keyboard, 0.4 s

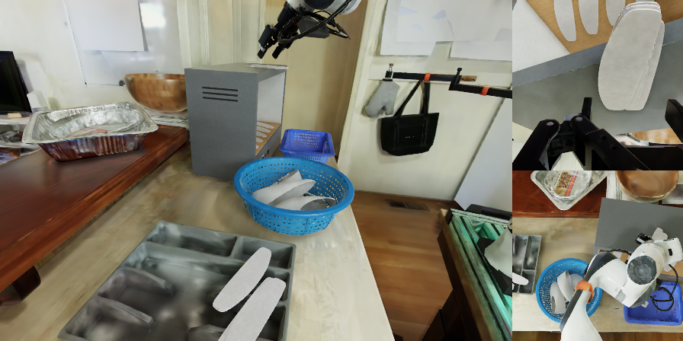R 39 24 918, -45 79 41, -67 0 -74, 69. Camera 401, 2 44 90, 100 -4 0

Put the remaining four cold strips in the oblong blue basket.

> a1 f10 w1
